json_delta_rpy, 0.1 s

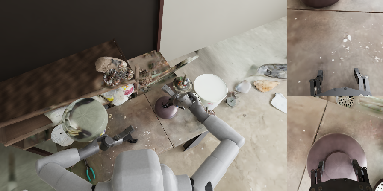R 561 -209 103, 41 30 -86, 65 -76 5, 68. L 359 51 22, 36 -64 -68, -87 -48 0, 72. Camera 16 -21 1210, 49 -2 -87, -7 -100 -2

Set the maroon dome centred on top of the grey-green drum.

{"right": {"position": {"x": -1.3, "y": -0.4, "z": 1.1}, "rotation": {"roll": -0.8, "pitch": -0.4, "yaw": -0.5}, "grip": 0.63}}
